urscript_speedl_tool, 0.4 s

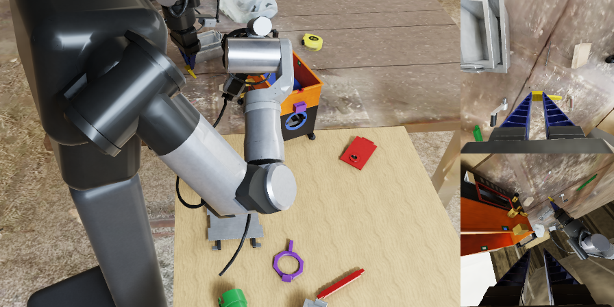R 29 632 959, -11 57 82, -91 -39 15, 28. L -125 836 1178, 15 98 9, 55 -1 -84, 23. Camera 895, 0 73 69, 100 0 0

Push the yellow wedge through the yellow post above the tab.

speedl(in_tool([0.000, 0.000, 0.000, 0.00, 0.00, 0.00]), a=5) # right
rq_move(185) # right
speedl(in_tool([0.088, 0.045, -0.027, -0.06, 0.68, 0.06]), a=5) # left
rq_move(255) # left
